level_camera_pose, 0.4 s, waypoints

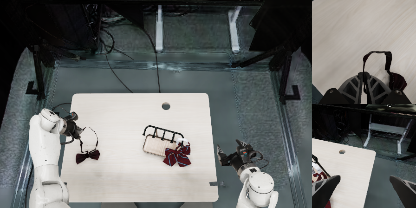R 301 1038 279, -21 57 80, 96 -2 27, 82. L -385 1198 396, 34 93 16, 71 -14 -69, 2. Camera 1312, 0 91 41, 100 0 0
R575759320479557580596498527082 L404800349534593516571486431002

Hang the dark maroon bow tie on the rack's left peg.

L411790347534590527567498425000
